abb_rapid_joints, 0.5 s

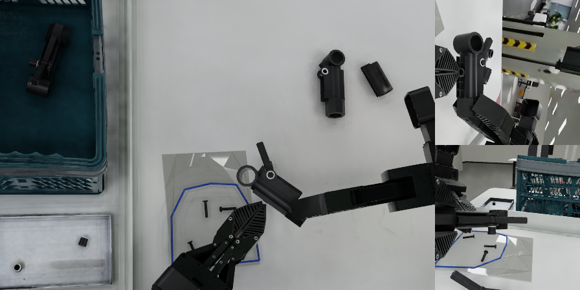R joints -40 -21 26 -49 -21 72 76, 410 -113 114, -9 90 -42, 11 -40 -91, 30. L joints -19 21 -77 -58 46 -42 0, 411 -59 86, 71 -70 -10, -66 -71 24, 0. Camera 295 193 846, 26 -25 -93, -6 -97 24
T_ROB_R: MoveAbsJ [-40.0,-21.0,26.3,-49.1,-21.0,72.4,76.4], vmax, fine, tool0;
T_ROB_R: g_MoveTo 29.9;
T_ROB_L: MoveAbsJ [-19.5,20.9,-77.3,-58.0,46.3,-42.3,-0.1], vmax, fine, tool0;
T_ROB_L: g_MoveTo 0.0;

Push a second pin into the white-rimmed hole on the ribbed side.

T_ROB_R: MoveAbsJ [-50.9,-23.4,46.1,-41.4,-8.7,43.5,93.9], vmax, fine, tool0;
T_ROB_R: g_MoveTo 0.0;
T_ROB_L: MoveAbsJ [-24.7,34.8,-81.7,-84.2,45.8,-20.5,9.4], vmax, fine, tool0;
T_ROB_L: g_MoveTo 45.8;
